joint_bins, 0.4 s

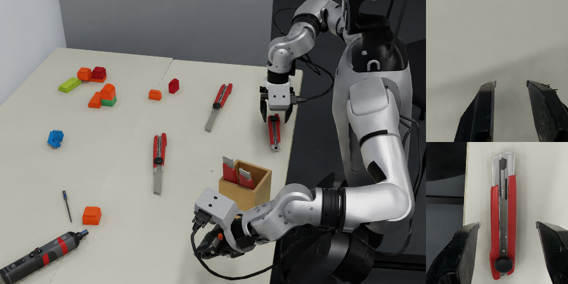R joints -67 -70 70 -48 18 71 57, 185 -134 64, -3 8 -100, 98 17 -1, 42. L joints 14 66 23 -9 -51 42 -27, 259 322 75, 71 -18 -68, -24 -97 1, 23. Camera 87 1010 819, 17 -79 -59, -98 -21 0

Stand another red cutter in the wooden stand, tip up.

143 143 141 139 121 126 108 132 128 128 128 128 128 128 128 75
